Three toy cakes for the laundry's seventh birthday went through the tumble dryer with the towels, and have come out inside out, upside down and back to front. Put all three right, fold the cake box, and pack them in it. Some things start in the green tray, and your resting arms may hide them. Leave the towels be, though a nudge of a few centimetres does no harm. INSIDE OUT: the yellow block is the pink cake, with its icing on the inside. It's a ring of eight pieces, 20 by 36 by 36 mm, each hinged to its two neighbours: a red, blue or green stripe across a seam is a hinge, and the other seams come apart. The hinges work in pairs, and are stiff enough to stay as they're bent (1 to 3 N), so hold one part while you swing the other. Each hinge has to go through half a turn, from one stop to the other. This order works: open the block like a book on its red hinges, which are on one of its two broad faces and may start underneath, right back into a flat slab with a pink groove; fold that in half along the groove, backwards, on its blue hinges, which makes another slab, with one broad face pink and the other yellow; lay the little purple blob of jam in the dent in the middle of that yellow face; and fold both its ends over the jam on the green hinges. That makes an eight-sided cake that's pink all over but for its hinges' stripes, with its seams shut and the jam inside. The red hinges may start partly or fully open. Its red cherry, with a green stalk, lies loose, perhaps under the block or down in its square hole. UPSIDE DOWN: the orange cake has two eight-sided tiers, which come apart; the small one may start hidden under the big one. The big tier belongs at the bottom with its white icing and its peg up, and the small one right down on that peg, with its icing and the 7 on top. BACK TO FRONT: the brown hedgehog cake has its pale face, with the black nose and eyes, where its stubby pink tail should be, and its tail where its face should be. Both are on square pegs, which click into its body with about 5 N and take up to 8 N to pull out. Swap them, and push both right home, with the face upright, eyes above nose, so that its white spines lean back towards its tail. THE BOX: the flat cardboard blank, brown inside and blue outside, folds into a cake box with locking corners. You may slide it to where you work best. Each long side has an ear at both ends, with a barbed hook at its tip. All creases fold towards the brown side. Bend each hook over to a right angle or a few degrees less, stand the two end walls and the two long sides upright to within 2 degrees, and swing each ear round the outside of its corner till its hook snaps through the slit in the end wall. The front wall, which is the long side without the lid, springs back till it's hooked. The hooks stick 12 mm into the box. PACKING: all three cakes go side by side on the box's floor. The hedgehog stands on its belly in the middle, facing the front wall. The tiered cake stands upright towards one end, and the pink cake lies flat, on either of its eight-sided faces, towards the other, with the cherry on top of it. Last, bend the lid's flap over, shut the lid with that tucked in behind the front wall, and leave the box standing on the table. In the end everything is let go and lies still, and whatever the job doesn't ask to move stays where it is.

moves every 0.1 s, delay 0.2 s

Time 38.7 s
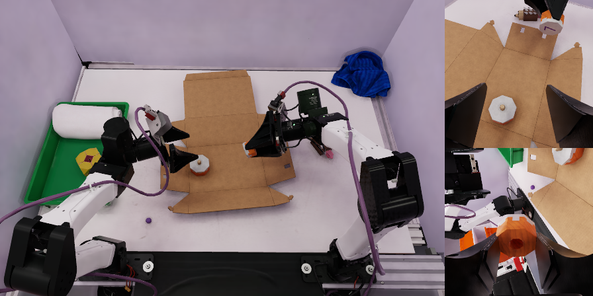C559 R516691367405530505530595503042 L482686366593506536536497407074

R477477509499497516490 L506497496504507491500
R482480507499497514490 L509498497503506493500
R482483505499497513490 L510502498502505495500
R483487502499497511490 L510507498500504496500
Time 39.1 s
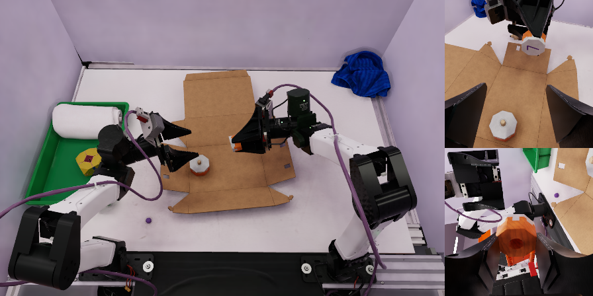C559 R508686369402517505517599501042 L483682366595495532532500405074

R487489501499497509490 L509509498499504497500
R489490502500498508490 L508510499498503497500
R491491503501498507490 L507512500498503498500
R491494503500498506490 L506512500498502498500
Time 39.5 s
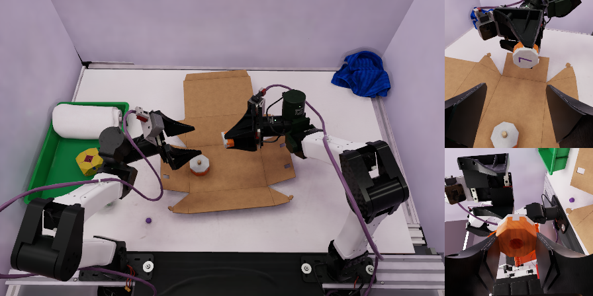C559 R503683370400508503508600499042 L485679367595489529529503404074

R491496502500499506490 L506512500498502498500
R493497502500499505490 L505512501497501498500
R495498503501499503490 L503513501496501499500
R498499503 L502514501496500499500
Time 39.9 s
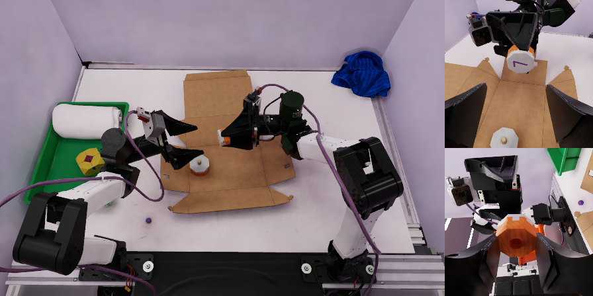C559 R501681370400503501503600499042 L487678366596487526527504404074

R499500503 L501514502496500500500
R499500504 L501515502496500500500
R499500504 L501516502495500500500
R499500504 L501516502495499500500
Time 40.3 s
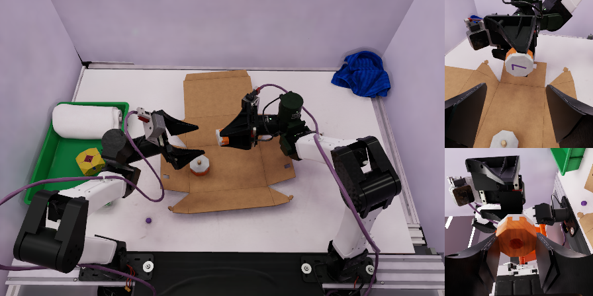C559 R500681370400501501501600499042 L487678366596486526526505404074

R499500504 L501516502495500500500
R499500504 L501516502495499500500
R499500504 L500517502495499500500
R499499503 L500517502495499501500
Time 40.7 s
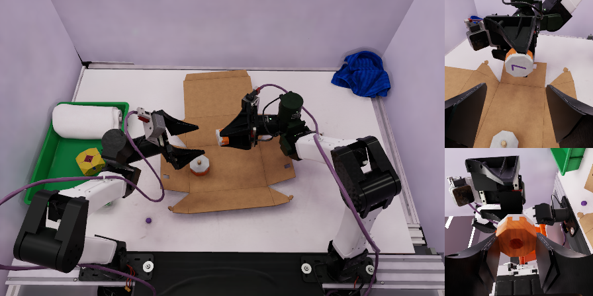C559 R500681370400501501501600498042 L487678366596485525526505404074

R499497503 L500517502495500501500
R500496502 L500517502495500501500
R500495502 L500517502494500501500
R500496502 L501517502495500501500
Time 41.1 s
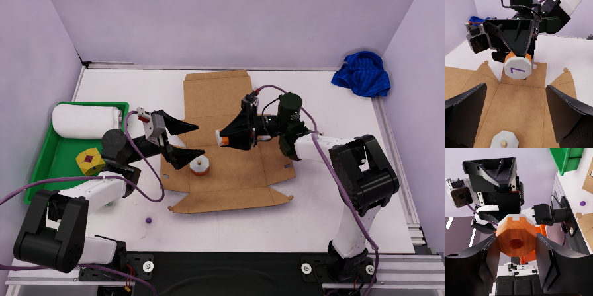C559 R500682370400501501501600498042 L487678366596485526527505404074

R500496502 L501517502495500501500
R500496502 L510515505491501504500
R500496502 L518513507488502507500
R500496502 L517511508489502507500
R500497501 L517508510492501505500
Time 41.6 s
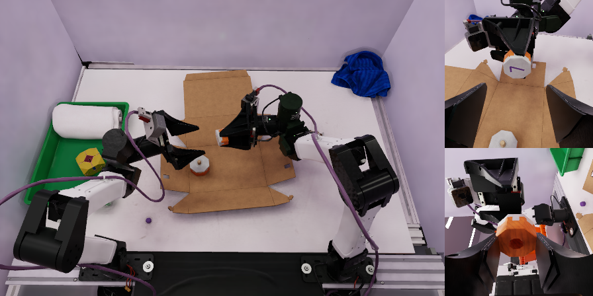C559 R500682370400501501501600498042 L489679366596488524525501403074

L513511510494499504500
L514512510495499503500
L513510510496499503500
L512511511497499502500
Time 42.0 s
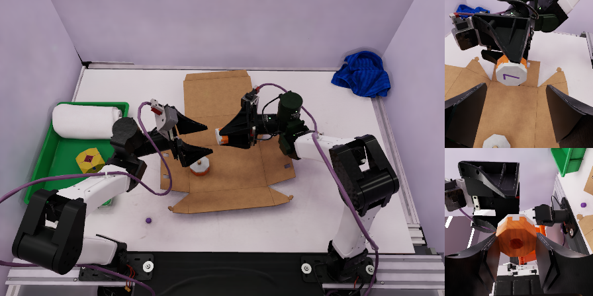C559 R500681371400501501501600499042 L494677366597493523523498403074

L510512512497498502500
L510513511497498502500
L511512511498499502500
L511510511
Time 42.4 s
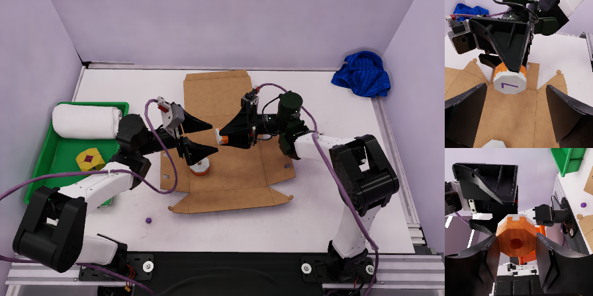C559 R500681371400501501501600499042 L496677367597494523523497403074

L509510511
L506511509
L504511508
L503511507
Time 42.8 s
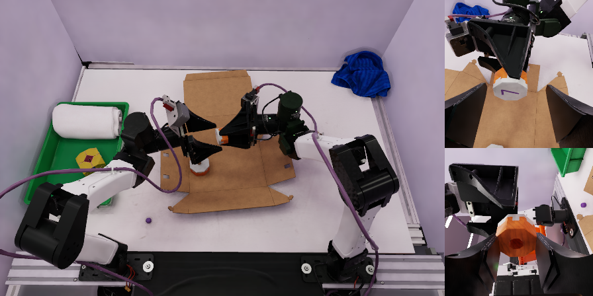C559 R500681371400501501501600499042 L499677368597494523523496403074

L503511507
L503511507
L503511507
L503511507
L503509506
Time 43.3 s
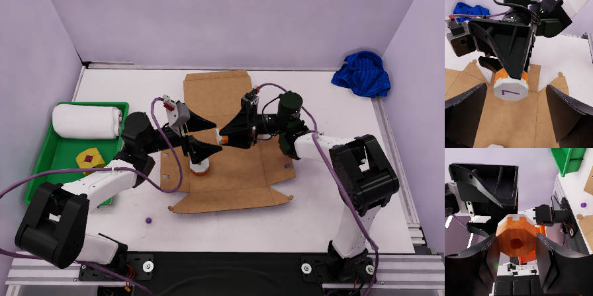C559 R500681371400501501501600499042 L499678368597495524523496403074

L502503503
L501497501
L501495500
L501496500
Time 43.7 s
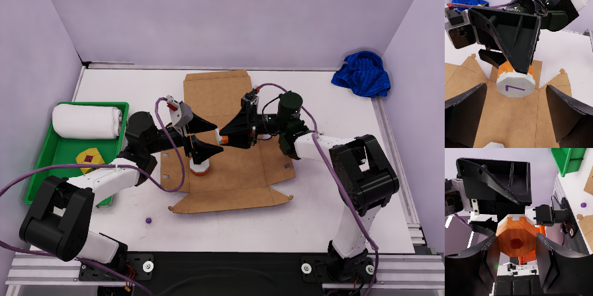C559 R500681371400501501501600499042 L500681370597497524524494403074

L501496500
L500496500
L500496500
L500496500
L500496500
L500496500
L500496500502500499460
L500496500501500499460
L500497500501500499460
L500498500501500499460
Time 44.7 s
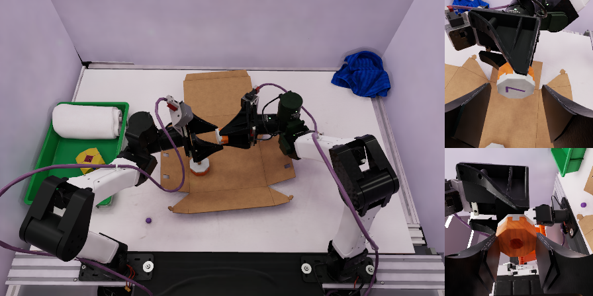C559 R500681371400501501501600499042 L500681370597496524524495403052

L500498500501500499460
L500498500501500499460
L500498500
L500498500
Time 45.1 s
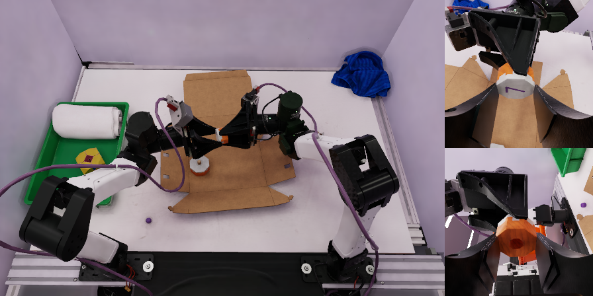C559 R500681371400501501501600499042 L500681370597496524524495403042

L500498500
L500498500
L500498500
hold
R500501500499500500532
R500501500499500500532
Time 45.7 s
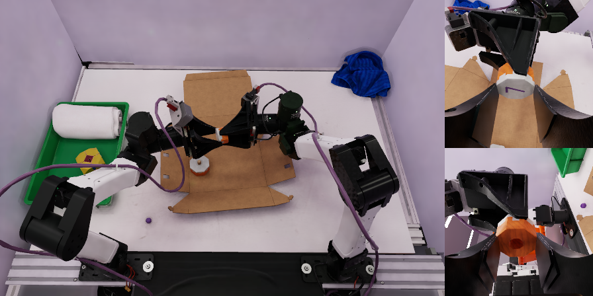C559 R500681371400500501500600500042 L500681370597496524524495403042

R500501500499500500530
L500503499
L499505499496500502490
L499506499496500502490
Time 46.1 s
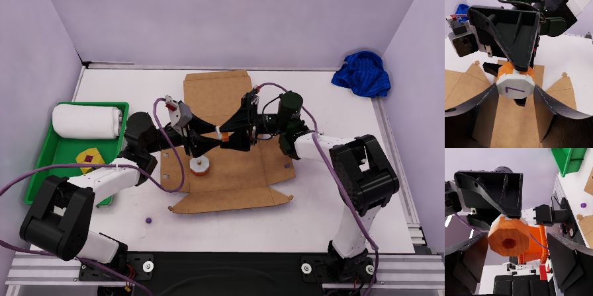C559 R500681371400500501500600500073 L500679370597493524524498403042

L499506499496500502490
L500506499496500502490
L500506499496500502490
R513502500 L500506499496500502490
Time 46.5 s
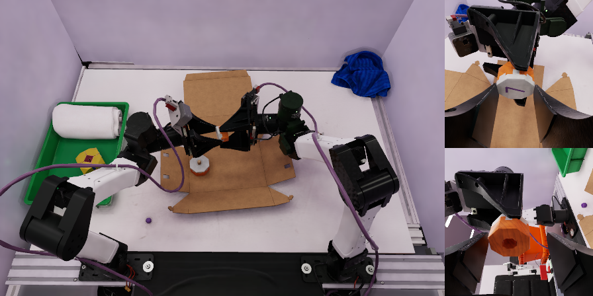C559 R500681371400500501500600500073 L500679370597493524524498403042

R526502501 L499506499496500502490
R536500498500503500500 L489508497495499504490
R542494496500507500500 L478509495494498506490
R541486487502513501500 L477512495491496512490
R538481480504516501500 L478515496488494517490
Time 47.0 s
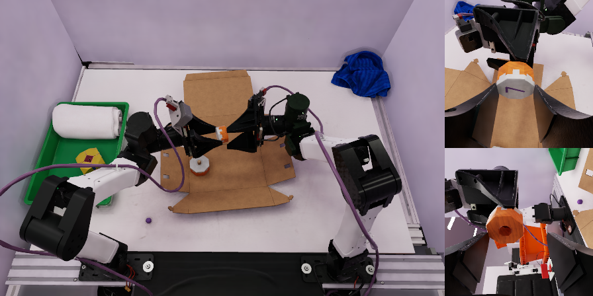C559 R506684372400501503501600496073 L499680370597495524524496403042

R536484479504520501500 L485522496485494522490
R535490483504524500500 L489525500483493525490
R534500487502526500500 L489530500481491527490
R534507488500527500500 L488533498480491528490
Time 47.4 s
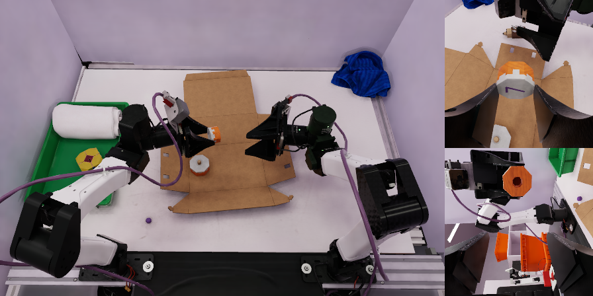C559 R520679363402500520500600499073 L494680371594512531532492406042

R524507496499520500500 L488535496480491528490
R514505503499513500500 L487536496480491528490
R505502508499507499500 L486538497479491529490
R502504507498505499500 L485536496479491529490
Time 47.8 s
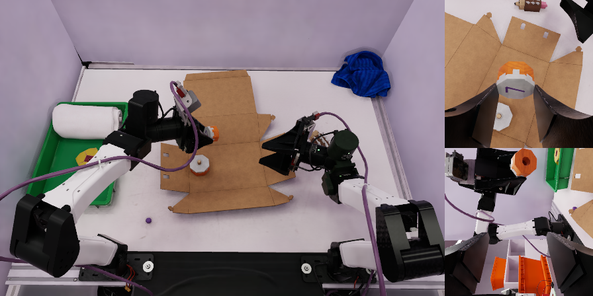C559 R527680358407499538500600501073 L493683373587534536542488410042

R502504506498504499500 L484532496480491528490
R502504505498503499500 L483531494481491528490
R502504504498503499500 L483529493481492528490
R502504504498503499500 L483528493481492528490
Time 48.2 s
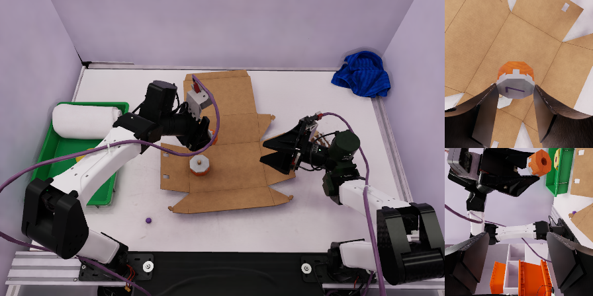C559 R528680359408499540500600501073 L491690375572559536554486417042

R502504504498503499500 L483526493481491528490
R502503504 L481525492480491527490
R502503504 L481524490480490527490
R502503503 L480524489479490527490
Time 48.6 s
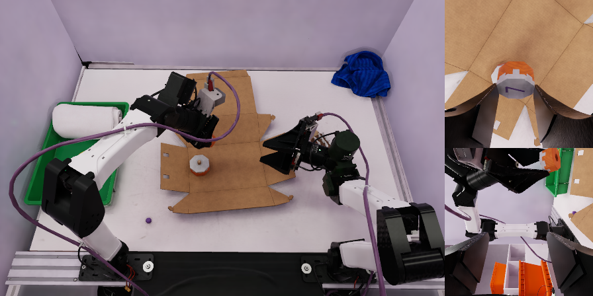C559 R528680359409500540500600500073 L490696377553579532563489423042

R501502502 L480525488479489527490
R501501502 L480525487479489527490
R501501502 L481526485483491523490
R501501502 L482524483486494517490
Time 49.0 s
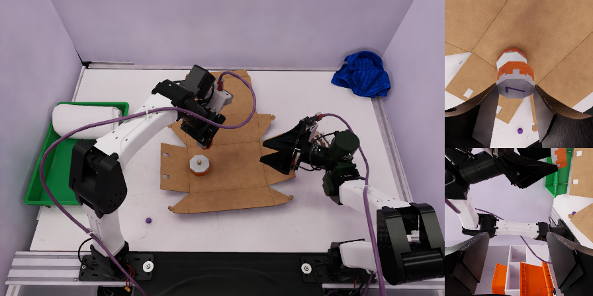C559 R528681360409500541500600499073 L488703379528593523573495431042

R501501501 L483520482489496513490
R501501501 L487515486491497509490
R501501501 L489515487492498507490
R501501501 L491516488492498507490
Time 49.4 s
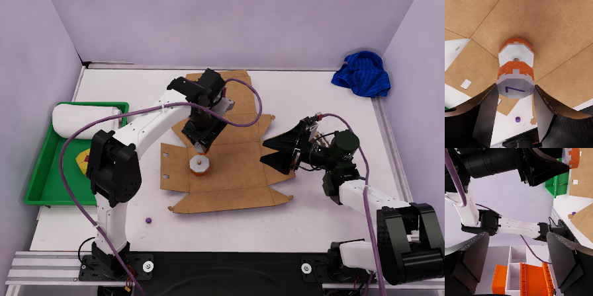C559 R528681360409501542500600499073 L486708378516597517576499435042

R501501501 L492515488492499506490
L492516488492499506490
L492516487492499506490
L492513487493499506490
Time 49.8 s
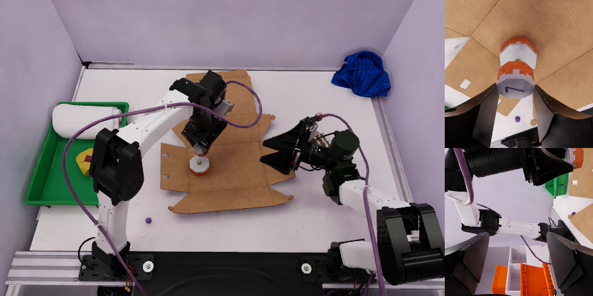C559 R528681360409501542500600498073 L485710378513598515577499436042

L493510487494500505490
L493508487494500504490
L493508487494500504490
L493508487494500504490
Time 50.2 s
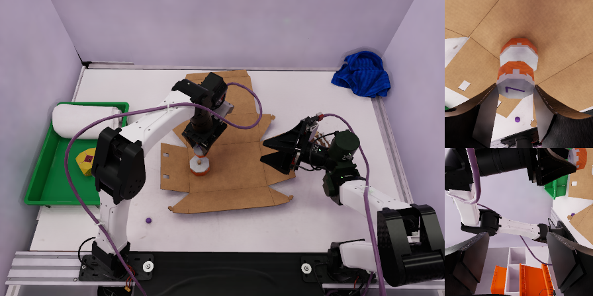C559 R528681360410501543501600499073 L485712378512598515578500437042

L493508487494500504490
L493508487494500504490
L493508487494500504490
L493508488494500504490
L493507489494500503490
L495505492496500502490
L496503494497500502490
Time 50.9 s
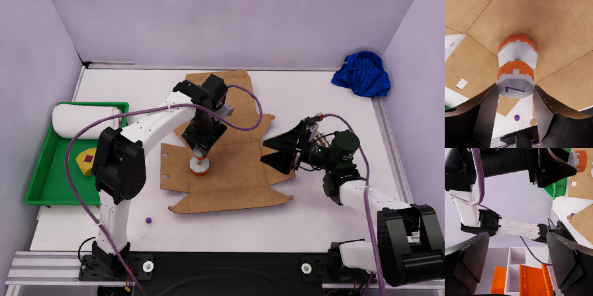C559 R528681360410501543501600499073 L484713377510599512578500437042

L497502496
L498501497
L498501497
L498500497
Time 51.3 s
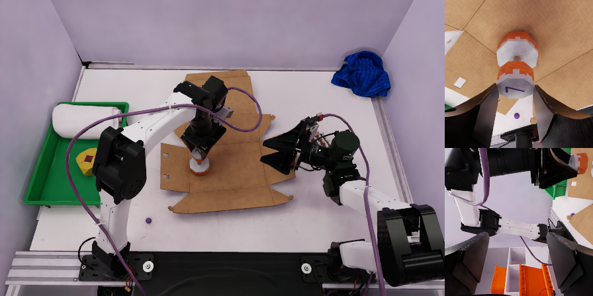C559 R528681360410501543501600499073 L484714376509599511578500437042

L498500498
L498499498
L498500498
L498499498
L499500498
L499499498
L499499498
L499499498
L499500498
L498503498
L498506498499499500490
L498508498
L498510498499498499490
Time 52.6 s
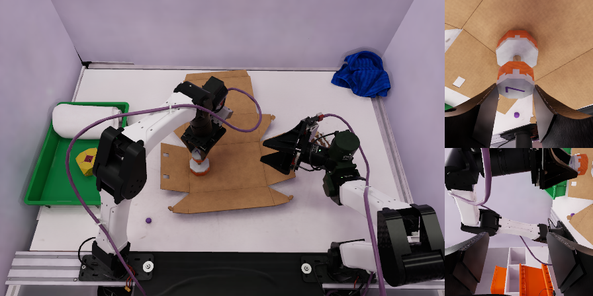C559 R528681360410501543501600499073 L484714375508599510578500437042

L499509500
L500508501
L501504502
L502501502
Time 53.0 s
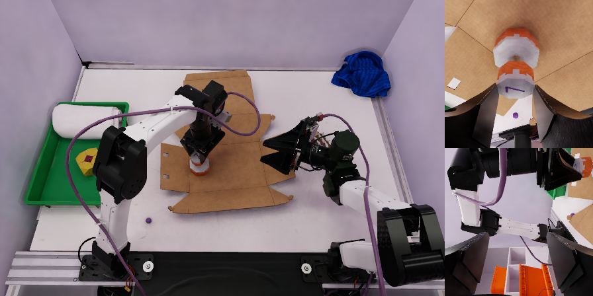C559 R528681360410501543501600499073 L483718374507599508578500438042

L502498502
L501498502
L501498501
L500498501
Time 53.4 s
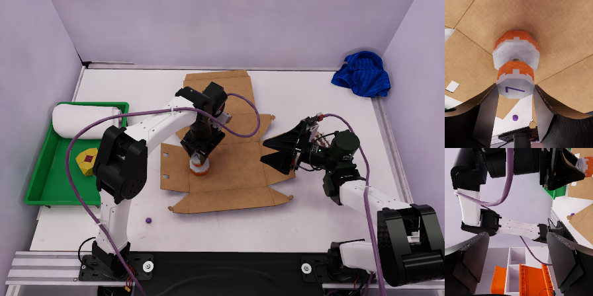C559 R528681360410501543501600499073 L483718374507599508578500438042

L501498501
L500498501
L500498501
L500498501
L500498501
L501498501
L500498501
L501497501
L500497501
L501497501
L501497501
L501497501
L501497501
L500497501
L501497501
L501497500
L501497500
L501497500
L500497500
L500497500
L500497500
L501497500
L501497500
L501501500
L500505500
L500504500
L501505500
L502504501
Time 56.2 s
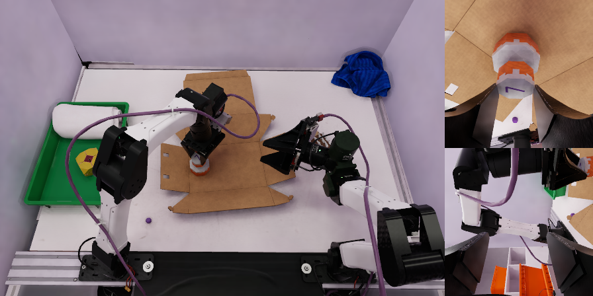C559 R528681360410501543501600499073 L483720374507599509578500438042

L501505501
L501506501
L501507501
L501506501
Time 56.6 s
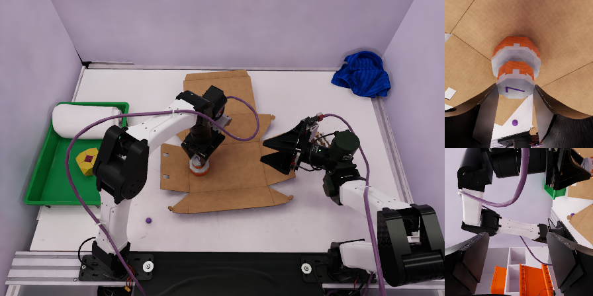C559 R528681360410501543501600499073 L483722374507599509578500438042

L501504500
L501504500
L501504500
L501504501
L501504501
L501504500
L501504500
L501504500
L501504501
L501504500
L501504500
L501504500
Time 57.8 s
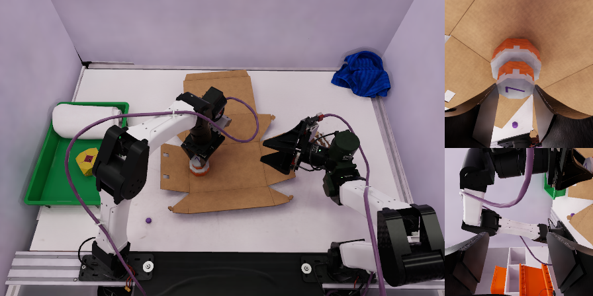C559 R528681360410501543501600499073 L483723374508599509578500438042

L501504501
L501504501500499499540
L501504500500499499540
L501504500500499499540
L501500501500500500517
L502497502500500499512
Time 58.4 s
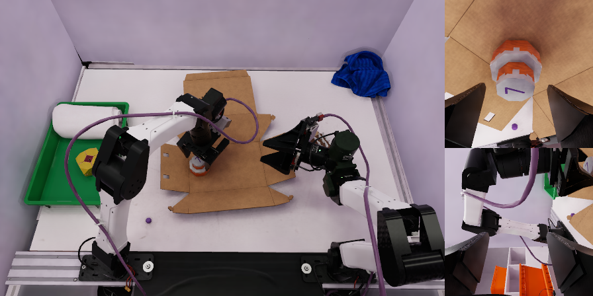C559 R528681360410501543501600499073 L483724374508599510579500438079

L501497501500500500508
L501497501
L501497501
L501497501
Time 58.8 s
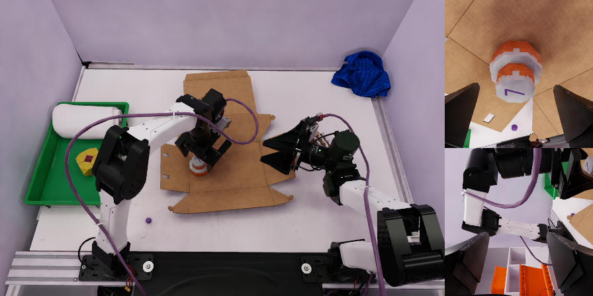C559 R528681360410501543501600499073 L483724374508599510579500438092

L501497501
L501497501
L501482501
L501468501
L496456502500498500500
L490453500500496500500
L473464496500490501500
L458473496500485501500
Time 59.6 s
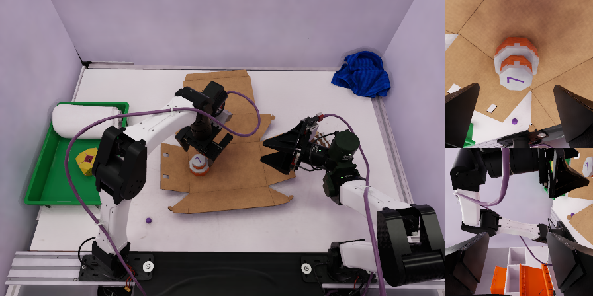C559 R528681360410501543501600499073 L484717376509599511579500439092

L459479497502485501500
L456483498503483500500
L456488498503483501500
L458492498503483501500
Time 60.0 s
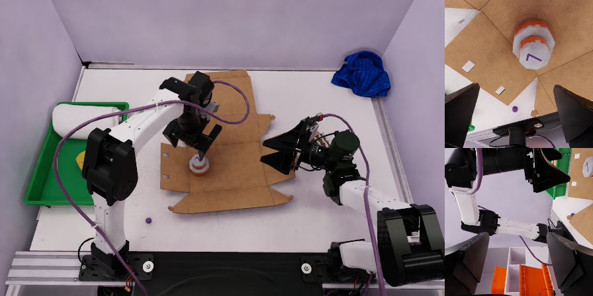C559 R528681360410501543501600499073 L475710376508599512586500449092

L454492502505481501500
L453492504507480500500
L458491503507482500500
L456491505507481500500
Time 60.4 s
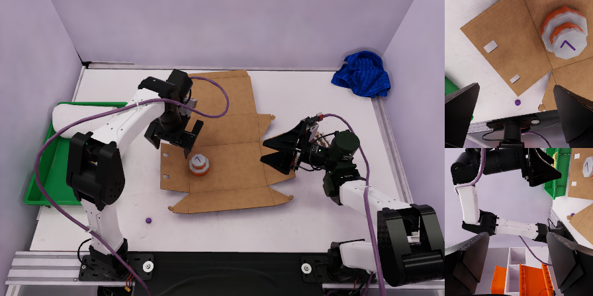C559 R528681360410501543501600499073 L463709376504599513593501464092

L455491506507481501500
L458493504506482501500
L455494503506481501500
L454493503507481501500
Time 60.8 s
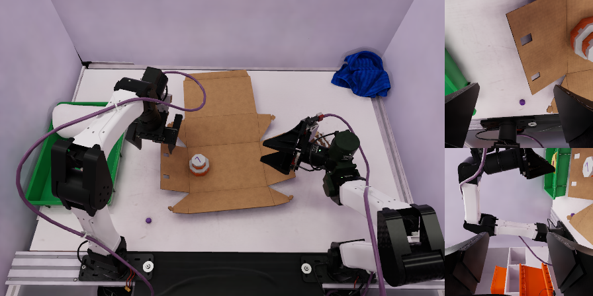C559 R528681360410501543501600499073 L448707377501598518599502486092

L457493503507482501500
L455494504507482502500
L454494504506482502500
L456496503506483502500
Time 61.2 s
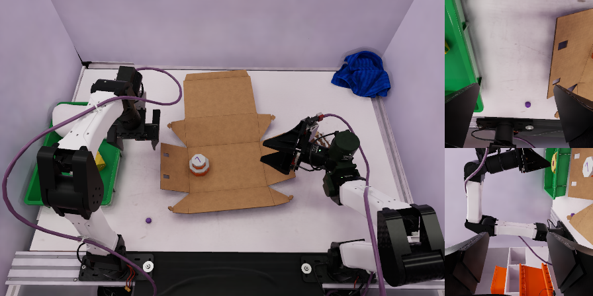C559 R528681360410501543501600499073 L437707378498598520600502502092

L454498503506482502500
L453500503506482502500
L451501503506482502500
L464500503505487502500
